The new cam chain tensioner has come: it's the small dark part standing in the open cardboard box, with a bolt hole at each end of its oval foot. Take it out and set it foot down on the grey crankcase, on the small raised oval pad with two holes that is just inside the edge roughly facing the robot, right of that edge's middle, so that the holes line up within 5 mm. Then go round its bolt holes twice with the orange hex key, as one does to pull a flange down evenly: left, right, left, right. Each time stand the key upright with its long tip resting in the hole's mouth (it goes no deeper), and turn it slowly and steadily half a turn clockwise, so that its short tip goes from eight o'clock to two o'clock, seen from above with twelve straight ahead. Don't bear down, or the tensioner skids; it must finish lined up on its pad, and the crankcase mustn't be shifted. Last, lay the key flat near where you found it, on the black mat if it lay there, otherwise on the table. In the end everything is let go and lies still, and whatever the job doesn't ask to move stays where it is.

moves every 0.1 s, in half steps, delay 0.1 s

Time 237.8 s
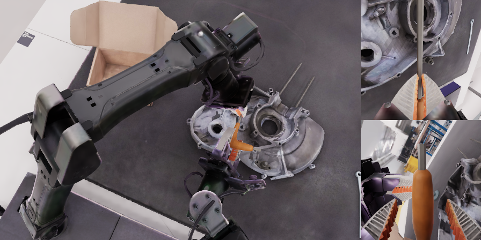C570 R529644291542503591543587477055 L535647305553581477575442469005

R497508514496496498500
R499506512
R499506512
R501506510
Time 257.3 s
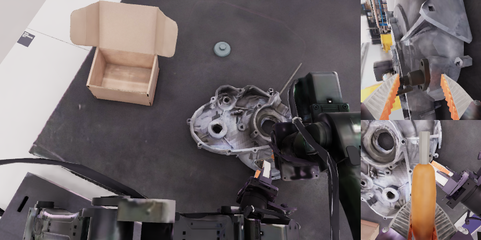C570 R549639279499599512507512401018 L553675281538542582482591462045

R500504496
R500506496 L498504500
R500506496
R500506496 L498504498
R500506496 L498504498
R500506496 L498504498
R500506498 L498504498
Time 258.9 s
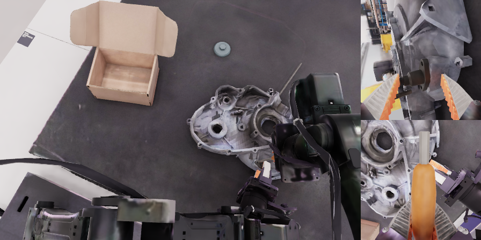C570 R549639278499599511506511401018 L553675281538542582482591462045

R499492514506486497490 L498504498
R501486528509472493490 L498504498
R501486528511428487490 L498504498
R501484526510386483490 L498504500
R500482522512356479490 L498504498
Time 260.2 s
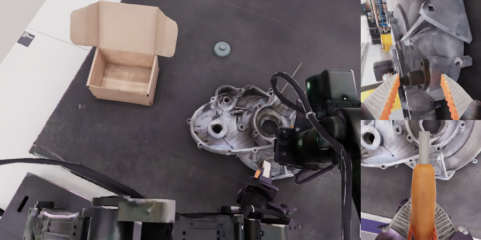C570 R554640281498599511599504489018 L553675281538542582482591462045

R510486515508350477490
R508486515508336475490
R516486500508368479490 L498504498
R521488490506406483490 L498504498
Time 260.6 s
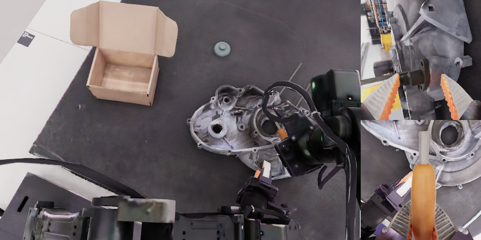C570 R555640281498599510590498543018 L553675281538542582482591462045

R526490479505440487490
R526488475505460489490 L498504500
R520480480507472493490 L498504500
R513476489509434489490 L498504498
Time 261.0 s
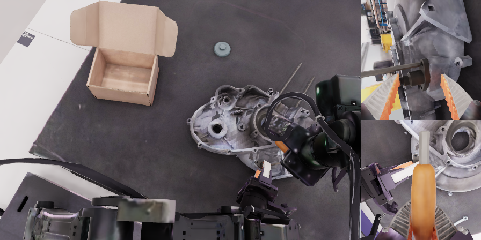C570 R558642278498600507567496574018 L553675281538542582482591462045

R510478495509392485490 L498504498
R508478497508358481490 L498504498
R508478497508340481490 L498504500
R502480498509380485490 L498504500
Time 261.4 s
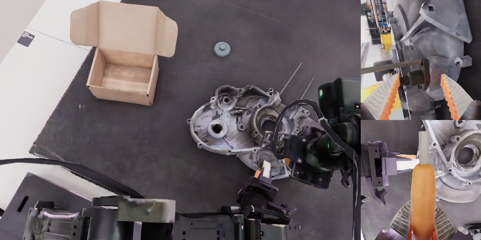C570 R558642277498600507535494594018 L553675281538542582482591462045

R496482498507422489490 L498504498
R492486497507458493490 L498504498
R492484499508476495490 L498504498
R490488501506486495490 L498504498
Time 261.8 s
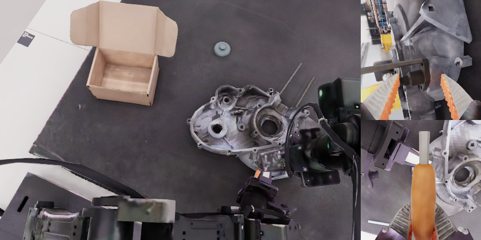C570 R558642277498600507489493599018 L553675281538542582482591462045

R486490503506490495490 L498504498
R486490505506492497490 L498504498
R490490503506492497490 L498504500
R492490505506494497490
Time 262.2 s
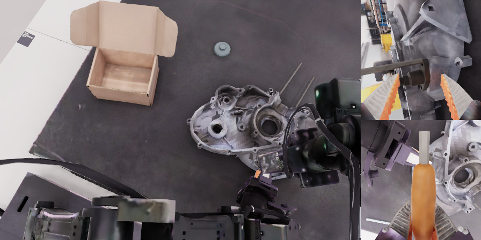C570 R558642277499600507486493599018 L553675281538542582482591462045

R492490505506494497490 L498504500
R492490505506494497490 L498504498
R492490505506494497490 L498504498
R492490505506494499490 L498504498
R494490505506496499490
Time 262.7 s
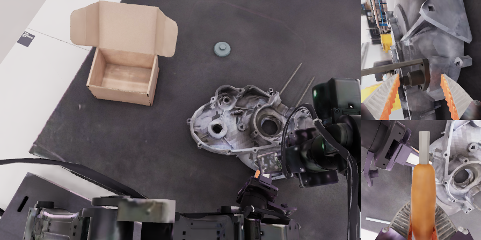C570 R557642277500600507485494599018 L553675281538542582482591462045

R496490504 L498504500
R496492504 L498504500
R500492504 L498504498
R500494504 L498504498
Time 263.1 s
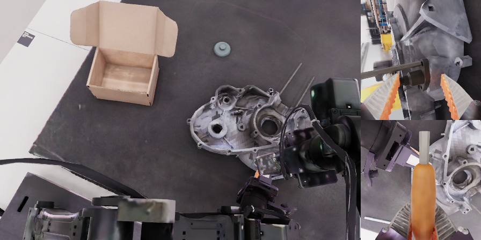C570 R557641277501600507483493598018 L553675281538542582482591462045

L498504498
L498504500
L498504500
L498504498
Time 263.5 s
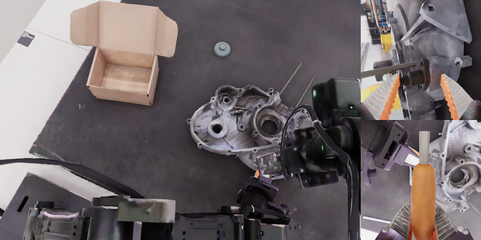C570 R557640277501600509483491598018 L553675281538542582482591462045

L498504498
L498504498
R498506498496500502490 L498504500
R498510498 L498504498
R498512500 L498504498
R498514500494500501490 L498504498
R500514502 L498504500
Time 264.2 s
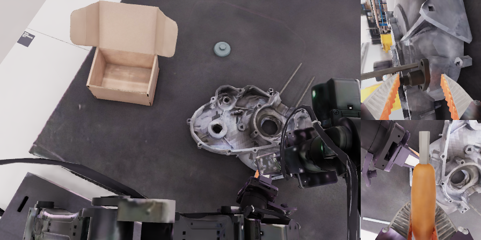C570 R556641277500600509483491598018 L553675281538542582482591462045

R500514502494500501490 L498504500
R500514502494500501490 L498504498
R500514502 L498504498
R500512502 L498504498
R500510502 L498504498
R500510502 L498504500
R500508502
R500504500 L498504500
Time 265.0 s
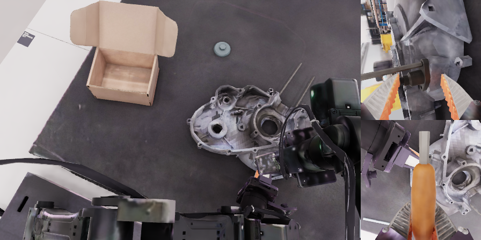C570 R556642277500600508483493598018 L553675281538542582482591462045

L498504498
L498504498
L498504498
L498504498
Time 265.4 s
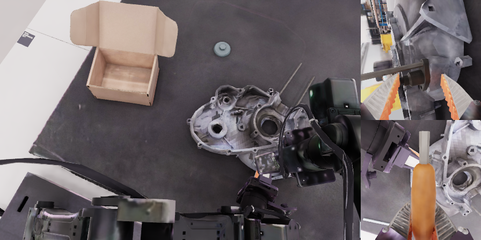C570 R556643277500600507483493598018 L553675281538542582482591462045

R500496500
R500496498 L498504498
R500496498 L498504500
R500496498 L498504500
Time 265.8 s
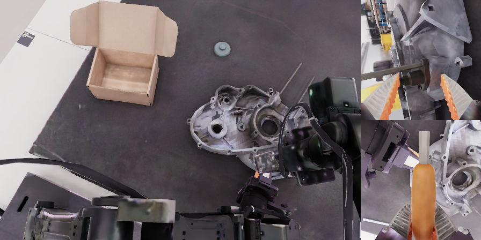C570 R556643278500600507483494598018 L553675281538542582482591462045

hold
L498504498
L498504498
L498504498
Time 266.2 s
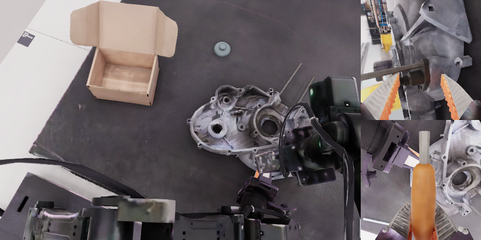C570 R556642278500600506483494598018 L553675281538542582482591462045

R500502498500518502490
R500504500500534502490 L498504500
R500502500500550504490 L498504500
R500502500500558504490 L498504500
R500504500500564504490 L498504498
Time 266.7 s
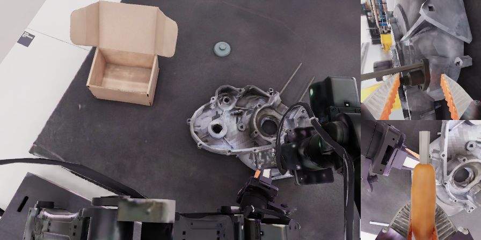C570 R556642278500600506495494600018 L553675281538542582482591462045

R502504500500566504490 L498504498
R502504500500568504490 L498504498
R502502500500568504490 L498504498
R502502500500568504490 L498504498
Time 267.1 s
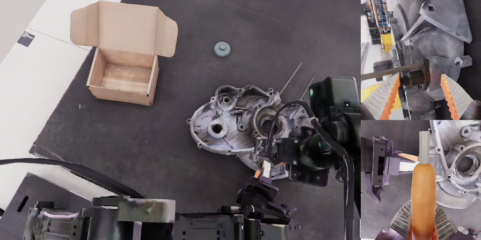C570 R556642277500600506523494597018 L553675281538542582482591462045

R502502500500568504490
R502504500500568504490 L498504500
R500502500500568504490 L498504500
R500502500500568504490 L498504498
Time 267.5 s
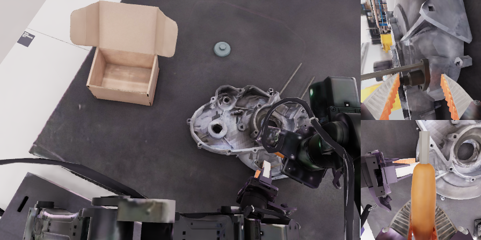C570 R556642277500600507550494586018 L553675281538542582482591462045

R500502500500570504490 L498504498
R502504500500570504490
R502502500500570504490
R502502500500568504490 L498504500
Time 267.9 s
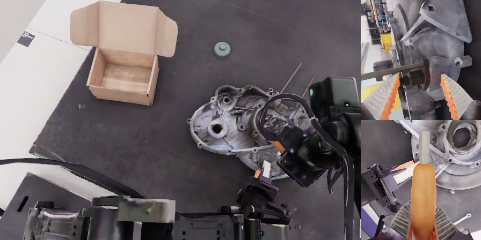C570 R557642277500600507573496568018 L553675281538542582482591462045

R502504500500568504490 L498504500
R502502500500568504490 L498504498
R500502500500568504490 L498504498
R500504500500568504490 L498504498
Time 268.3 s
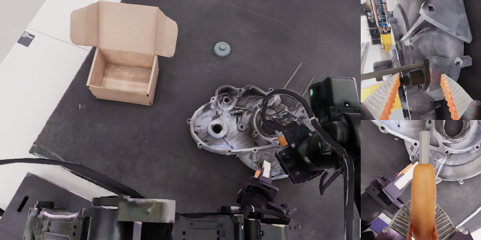C570 R557642277500600506588497547018 L553675281538542582482591462045

R500502500500568504490
R502502500500570504490 L498504500
R502502500500570504490
R502502500500568504490 L498504500
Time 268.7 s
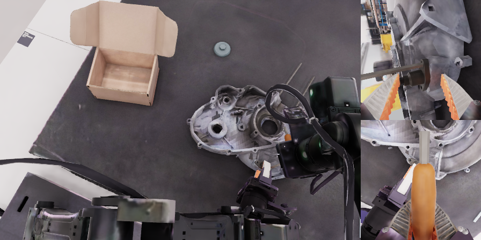C570 R557642277500600506599499515018 L553675281538542582482591462045

R500502500500568504490 L498504498
R500502500500568504490 L498504498
R500502500500568504490 L498504498
R500502500500568504490
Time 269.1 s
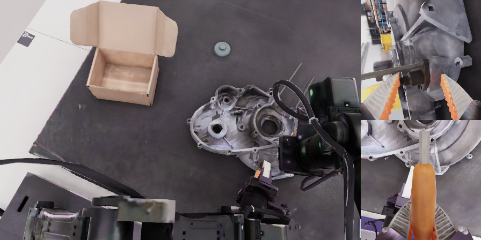C570 R557642277500600506599501486018 L553675281538542582482591462045

R500502500500570504490
R502502500500570504490 L498504498
R502502500500570504490 L498504498
R502502500500568504490 L498504498
